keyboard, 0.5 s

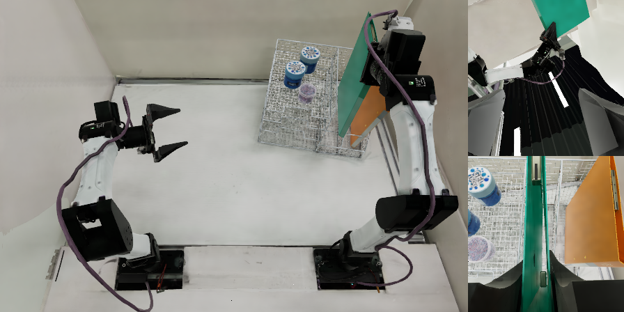R 370 572 612, 13 43 89, 99 0 -15, 14. L -156 639 464, 91 25 33, -24 -35 91, 88. Camera 953, -1 86 51, 100 1 0

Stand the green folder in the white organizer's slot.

R> a1 f11 w4 k1 x14
